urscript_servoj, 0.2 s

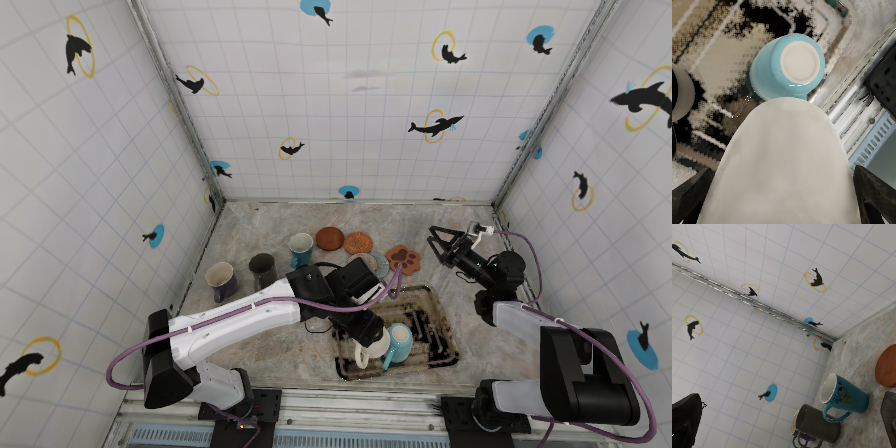R joints -1 80 29 61 -48 73, 361 -185 269, 67 73 12, 38 -20 -90, 96. L joints -62 82 76 -57 10 -20, 138 -8 205, 6 -47 -88, -69 -65 30, 73. Camera -124 46 864, 66 3 -75, 4 -100 -1
servoj([-0.0141, 1.3914, 0.5068, 1.0607, -0.8361, 1.2827]) # right
rq_move(0) # right
servoj([-1.0894, 1.4286, 1.3257, -1.0015, 0.1746, -0.3470]) # left
rq_move(60) # left

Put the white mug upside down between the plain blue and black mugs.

servoj([-0.0130, 1.4136, 0.4692, 1.0708, -0.8027, 1.2606]) # right
servoj([-1.1869, 1.5384, 1.3762, -1.1357, 0.0058, -0.1927]) # left
rq_move(168) # left
